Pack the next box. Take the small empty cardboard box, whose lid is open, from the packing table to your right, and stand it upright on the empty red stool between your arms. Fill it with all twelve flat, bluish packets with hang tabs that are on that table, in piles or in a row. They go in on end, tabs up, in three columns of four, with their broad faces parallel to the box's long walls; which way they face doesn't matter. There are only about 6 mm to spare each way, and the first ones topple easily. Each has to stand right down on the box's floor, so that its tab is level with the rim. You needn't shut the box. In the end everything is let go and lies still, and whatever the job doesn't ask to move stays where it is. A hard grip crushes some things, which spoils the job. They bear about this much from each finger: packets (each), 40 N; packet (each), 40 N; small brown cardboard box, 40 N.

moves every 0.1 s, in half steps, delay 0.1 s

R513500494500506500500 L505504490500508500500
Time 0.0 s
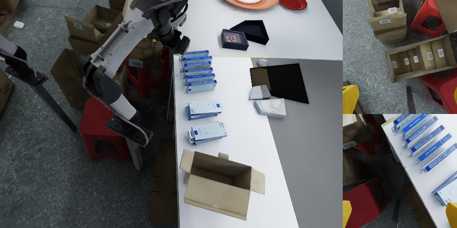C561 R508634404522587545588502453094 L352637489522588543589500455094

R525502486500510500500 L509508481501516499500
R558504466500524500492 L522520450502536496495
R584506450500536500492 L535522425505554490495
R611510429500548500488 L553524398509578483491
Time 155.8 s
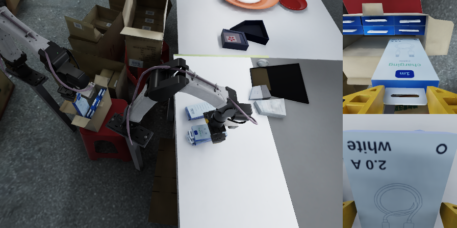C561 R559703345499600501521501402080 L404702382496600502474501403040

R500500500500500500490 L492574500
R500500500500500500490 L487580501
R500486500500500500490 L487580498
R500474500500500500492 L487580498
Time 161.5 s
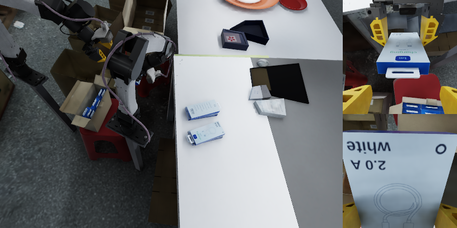C561 R463685412427567514482500402066 L444663414564576488482499402066

hold
hold
L504506502
L510512502497500497500
L521526500496500496500
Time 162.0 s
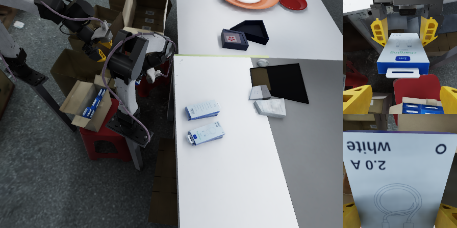C561 R463685412427567514482500402066 L444662414565575488482500402066

L525546501494502500500
L517566498495502507500
L510582496495502515500
L502580493496502520500
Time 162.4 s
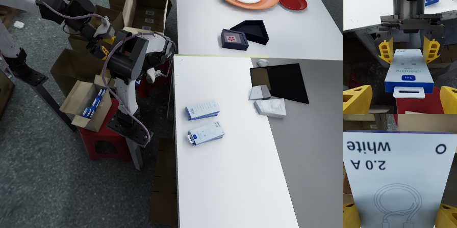C561 R463685412427567514482500402066 L450660415572569488482501402066

L496570493496502517500
L495558494497502514500
L495556494497502514500
L493556493497502514500
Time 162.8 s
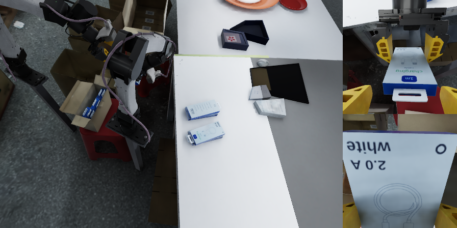C561 R463685412427567514482500402066 L450662415571570488482501402066

L493556493497502514500
L495550494497502511495
L496532496497502508495
L499512496498500504490
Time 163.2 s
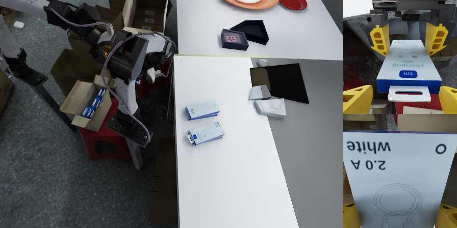C561 R463685412427567514482500402066 L450668415567573487482499402064

L500502497499500501490
L499500499500500500490
L500500500500500500490
L500500500500500500490
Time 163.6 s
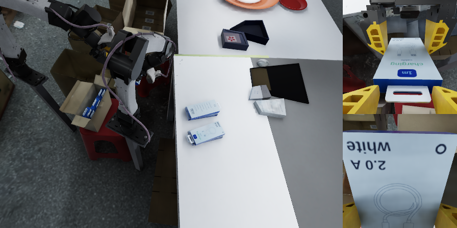C561 R463685412427567514482500402066 L449669414566574486481498402049

L500500500500500500490
L500500500500500500490
L500500503501498501493
L500500503503498500495
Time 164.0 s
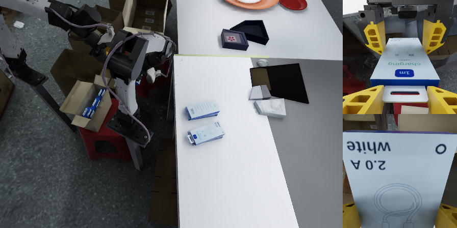C561 R463685412427567514482501402066 L449669414566574485481498402040

L500500503503498500495
L500500503500498500505
hold
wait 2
R499500499500500500521
